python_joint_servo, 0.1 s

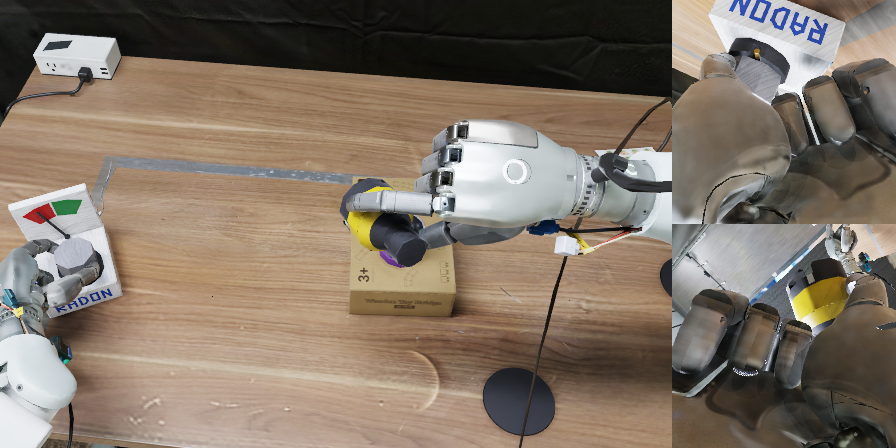R joints -22 -48 -29 -105 -58 59 -24, 415 42 350, 29 74 -60, 8 -65 -76, 54, tips -47 -135 234, -45 -201 235, -13 -144 130, 6 -146 130, 25 -150 123. L joints 78 50 2 -114 -19 39 34, 517 460 62, 65 -24 -72, 34 94 -1, 48, tips -40 135 237, -40 193 237, -12 143 138, 9 144 134, 28 149 125. Camera 25 52 849, 60 6 -80, 9 -100 0
right.servo_j([-0.383, -0.832, -0.506, -1.833, -1.014, 1.038, -0.422])
right.gripper.move(0.054)
right.move_thumb(-0.047, -0.135, 0.234)
right.move_index(-0.045, -0.201, 0.235)
right.move_middle(-0.013, -0.144, 0.130)
right.move_ring(0.006, -0.146, 0.130)
right.move_little(0.025, -0.150, 0.123)
left.servo_j([1.362, 0.871, 0.028, -1.990, -0.336, 0.680, 0.599])
left.gripper.move(0.048)
left.move_thumb(-0.040, 0.135, 0.237)
left.move_index(-0.040, 0.193, 0.237)
left.move_middle(-0.012, 0.143, 0.138)
left.move_ring(0.009, 0.144, 0.134)
left.move_little(0.028, 0.149, 0.125)

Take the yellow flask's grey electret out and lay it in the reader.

right.gripper.move(0.011)
right.move_thumb(-0.047, -0.134, 0.234)
right.move_index(-0.045, -0.200, 0.235)
left.servo_j([1.366, 0.870, 0.030, -1.986, -0.333, 0.674, 0.600])
left.gripper.move(0.000)
